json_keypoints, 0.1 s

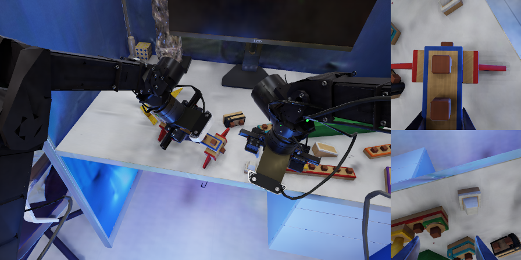R 299 -179 88, 28 -6 -96, 43 90 7, 52. L 394 -16 66, 3 -63 -78, -71 53 -46, 31. Camera -57 8 536, 71 -2 -71, 0 -100 3
{"right": {"points": [265.2, -172.9, 203.3, 283.1, -212.0, 85.6, 314.3, -147.0, 90.9]}, "left": {"points": [390.5, 59.7, 159.6, 375.9, -2.3, 54.7, 412.6, -29.5, 78.2]}}

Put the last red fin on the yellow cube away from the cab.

{"right": {"points": [250.3, -164.3, 190.3, 289.7, -214.3, 82.1, 316.5, -145.9, 85.3]}, "left": {"points": [391.3, 50.6, 158.6, 381.9, -18.2, 60.2, 398.3, -27.3, 67.1]}}
